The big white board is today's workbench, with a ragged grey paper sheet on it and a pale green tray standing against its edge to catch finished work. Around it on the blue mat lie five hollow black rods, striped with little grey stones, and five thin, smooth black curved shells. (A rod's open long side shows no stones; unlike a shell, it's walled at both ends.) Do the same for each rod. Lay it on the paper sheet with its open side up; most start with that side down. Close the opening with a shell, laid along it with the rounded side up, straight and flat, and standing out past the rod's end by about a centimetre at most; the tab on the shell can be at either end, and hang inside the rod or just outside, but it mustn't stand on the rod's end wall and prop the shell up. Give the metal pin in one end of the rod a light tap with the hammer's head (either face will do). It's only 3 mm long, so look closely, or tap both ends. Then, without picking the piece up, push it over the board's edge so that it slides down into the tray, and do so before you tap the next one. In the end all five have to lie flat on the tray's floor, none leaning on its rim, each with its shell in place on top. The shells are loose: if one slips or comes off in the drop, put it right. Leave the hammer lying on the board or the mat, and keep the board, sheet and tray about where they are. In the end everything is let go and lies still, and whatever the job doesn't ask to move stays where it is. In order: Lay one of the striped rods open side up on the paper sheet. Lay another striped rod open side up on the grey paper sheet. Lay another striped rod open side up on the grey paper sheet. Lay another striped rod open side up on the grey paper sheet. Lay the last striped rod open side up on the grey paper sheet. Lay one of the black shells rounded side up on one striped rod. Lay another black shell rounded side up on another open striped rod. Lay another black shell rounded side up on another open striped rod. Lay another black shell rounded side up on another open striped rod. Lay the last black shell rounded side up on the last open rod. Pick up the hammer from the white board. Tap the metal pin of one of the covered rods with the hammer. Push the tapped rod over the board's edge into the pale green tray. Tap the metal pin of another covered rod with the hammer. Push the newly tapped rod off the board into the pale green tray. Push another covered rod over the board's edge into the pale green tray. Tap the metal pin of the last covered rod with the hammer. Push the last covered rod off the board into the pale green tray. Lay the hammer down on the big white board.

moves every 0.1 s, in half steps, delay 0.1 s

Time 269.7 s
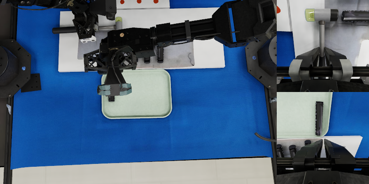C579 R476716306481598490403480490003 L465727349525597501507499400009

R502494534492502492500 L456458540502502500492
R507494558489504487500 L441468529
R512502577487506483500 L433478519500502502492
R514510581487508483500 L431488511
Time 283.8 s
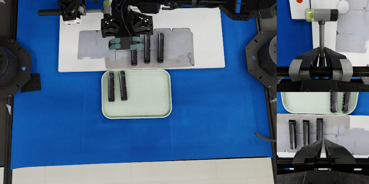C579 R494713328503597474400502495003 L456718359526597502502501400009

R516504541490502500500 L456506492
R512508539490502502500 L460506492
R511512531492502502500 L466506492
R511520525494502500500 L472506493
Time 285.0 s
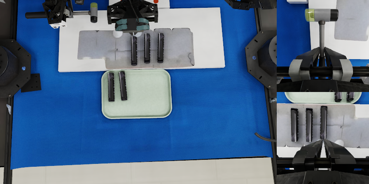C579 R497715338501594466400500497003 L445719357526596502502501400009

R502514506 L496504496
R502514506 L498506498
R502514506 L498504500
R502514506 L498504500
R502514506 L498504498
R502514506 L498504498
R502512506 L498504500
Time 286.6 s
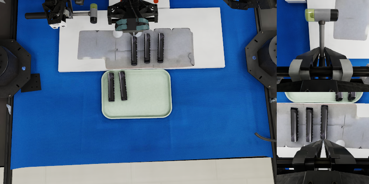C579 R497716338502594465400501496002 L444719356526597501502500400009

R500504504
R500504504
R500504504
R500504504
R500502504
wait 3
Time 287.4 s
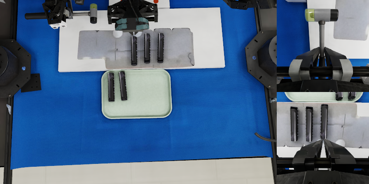C579 R497717339502594465400501496002 L444720356525597500503500400009

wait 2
R501518512500502500500
R507538524500502498500
R505550528500504498500
R505558522498506498500
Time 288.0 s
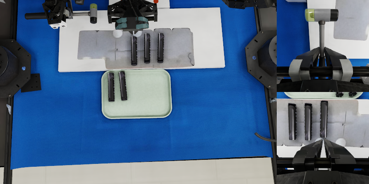C579 R497719340502594465400500496002 L444720356525597500503500400009

R503540488
R502520456500502500500
R501510434
R500500424
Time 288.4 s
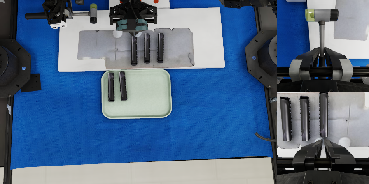C579 R497727341501593464400501500002 L444720356525597500503500400009

R500490426
R501488430
R503488440
R505488446
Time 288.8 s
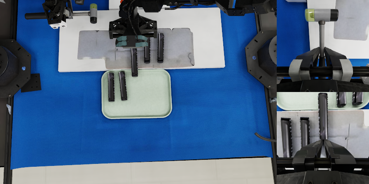C579 R497728329502593464400501499002 L444720356525597500503500400009

R502488452 L518500503
R502488454 L538500506498498502492
R502488452 L564494509498494500492
R504488452 L582490508
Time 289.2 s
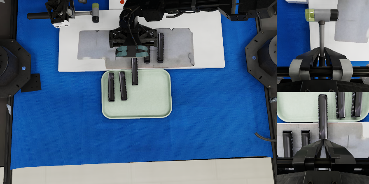C579 R497728322502594465400501499002 L447720357524597500505498400009

R504488464 L562490505500498500492
R502488464 L562490505502498498492
R502488462 L570492503500496498492
R502486456 L580492498500496498492
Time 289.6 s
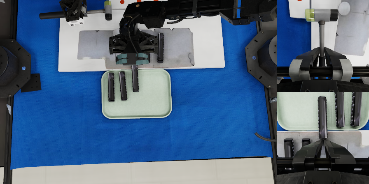C579 R498728317502594465400501499002 L458720358524597500509497400009

R504488456 L582492496
R506488460 L578494492502498498492
R506488464 L574494492502498496492
R503488470 L571496489502498496492
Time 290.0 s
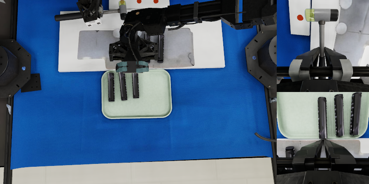C579 R498727311502594465400501499002 L470720358524597500512497401009

R505490472 L567498491
R505490480 L563500489502498496492
R503488486 L557502487
R500472498 L551502486
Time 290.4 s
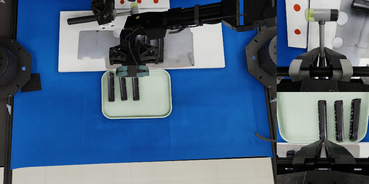C579 R498727309502594465400501499002 L479722356524597500514496401009

R498456508502500502500 L549502486
R496448498514498503500 L543504488
R499448488526498501500 L539504490502500494492
R499452480534496502500 L533504490502500494492
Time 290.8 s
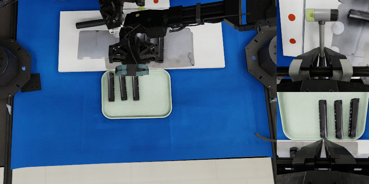C579 R498723310503595469400503500002 L486726354524597500515496401009

R497454474534496504500 L526504493502500494492
R497460480526496507500 L520498493
R496466492518498507500 L514496493502504496492
R496472496514500507500 L510496492
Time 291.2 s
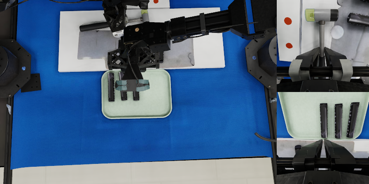C579 R498719307503599486400503498002 L488728353525597500516496401009

R496474496512500507500 L506500492500504498492
R496476490510500506500 L504500490502506498492
R494478490508498506500 L502500490
R496480490504498504500 L502498492
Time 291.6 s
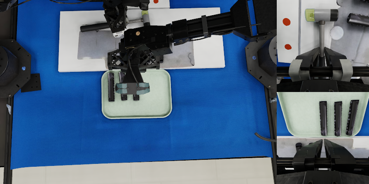C579 R498717307502600492400502499002 L489729353525597500515496401009

R498486494 L502496494
R500494496 L504494496500502498492
R500494498 L502494498
R500494496 L504492500
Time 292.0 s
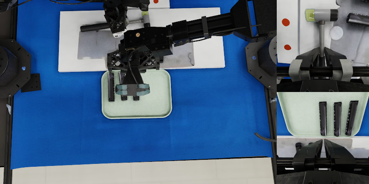C579 R498717307502600492400502498002 L489729353525597500514496401009

R502494496 L502494498
R504494498 L502494500
R504492496 L502494498
R502492496 L504494500
R502492496 L502494500
R502492496 L502494500
R502492496 L502494500
R502492496 L502492500
R502492496 L502492500
R502492496 L502494500
R502496496 L502494500
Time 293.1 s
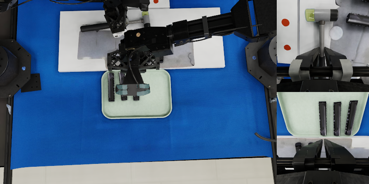C579 R498717307501600493400501498002 L489729353525597500514496401009

R502498496 L502494500
L502494500
L502494498
L502494500
L502494500
L502494502
L502494500
L502494500
L502494500
L502496500
L502496500
L502496500
L504494500
L504494492504514498492
L507494484506526498492
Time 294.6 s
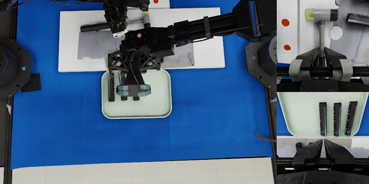C579 R498716306501600493400501498002 L489729353525597500514496401009

L509494478510536498492
L509498476510538498492
L505500484506526500492
L500500492504514500492
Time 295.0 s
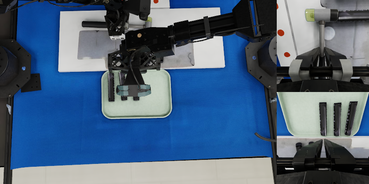C579 R498716306501600493400501498002 L491728350526596499493501400009

L498492510498492500492
L497486524496476498492
L496470538496472498492
L497454552498474498492
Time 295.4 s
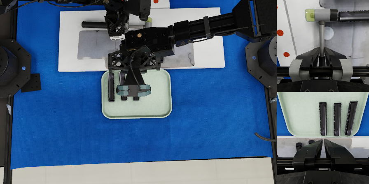C579 R498716306501600493400501498002 L490727350526597499496500400009

R507498518496500498500 L476454547500490500492
R514494535492502496500 L454460538500502502492
R519492559486502493500 L441474527502506500492
R518492577484504493500 L431486519
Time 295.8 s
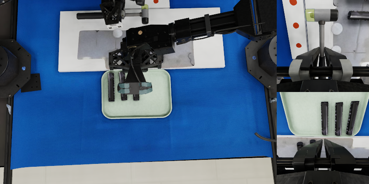C579 R499716308502599490400502497002 L486720357527596501501500400009

R518492577484504495500 L429496511
R521492571484504497500 L431500509500500502492
R521494561484502499500 L436504505
R521496557484502499500 L438506501
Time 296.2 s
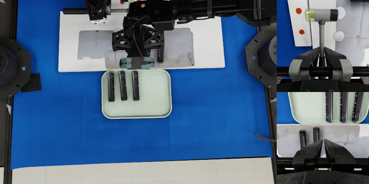C579 R502714320504598481400504499002 L475717359527596501499501400009

R519498553486504499500 L442508497
R522498551486502499500 L444510497
R520500547486502501500 L448512497
R520502541488502501500 L450514496498498504492
